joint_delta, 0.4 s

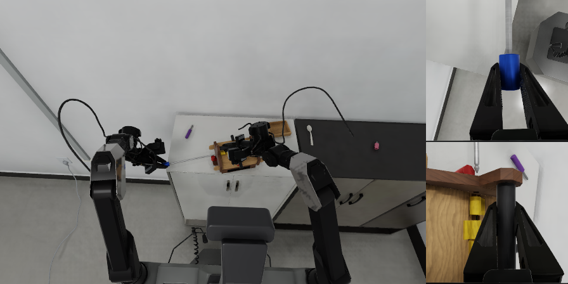R joints 29 128 -93 0 31 -79, 441 15 116, 33 80 -49, 68 16 72, 17. L joints 6 120 -86 46 -41 79, 380 261 69, 16 -63 -76, -97 -25 0, 18. Camera -84 50 927, 56 2 -83, 3 -100 0

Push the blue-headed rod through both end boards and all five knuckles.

R499505516479504499483 L496500500496500497482
